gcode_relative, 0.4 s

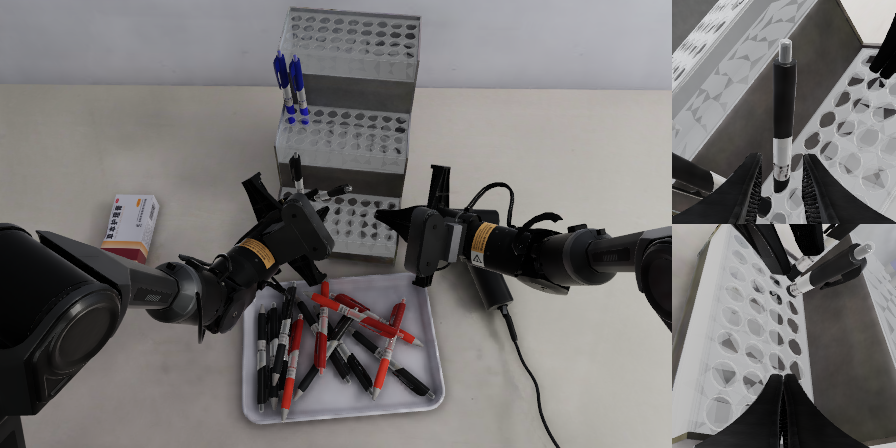R 424 -38 75, 46 80 -38, 74 -11 66, 0. L 424 64 97, 82 -46 -35, -57 -53 -63, 22. Camera 12 5 718, 52 4 -85, 4 -100 -2

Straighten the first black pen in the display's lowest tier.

T1 G91 G1 X0.0 Y-0.4 Z-0.2 A0.0 B0.5 C-0.4 S0.0
T2 G91 G1 X9.0 Y-5.1 Z-4.1 A0.0 B0.3 C-0.1 S22.8
